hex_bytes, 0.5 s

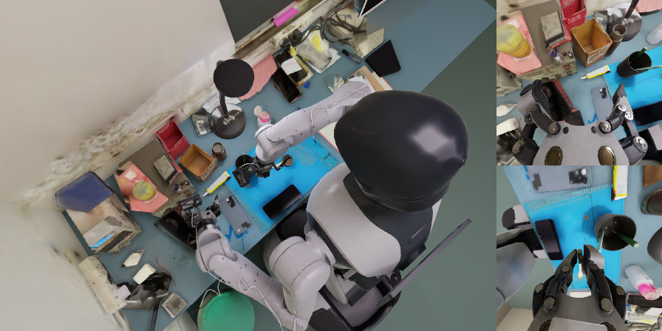R 32 1144 283, -16 97 -19, -51 9 86, 11. L -183 1087 160, -32 60 74, 92 1 40, 121. Camera 1296, -1 96 27, 100 1 0

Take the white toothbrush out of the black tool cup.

5A56D1A927565E28F8FFF800800800800800800000
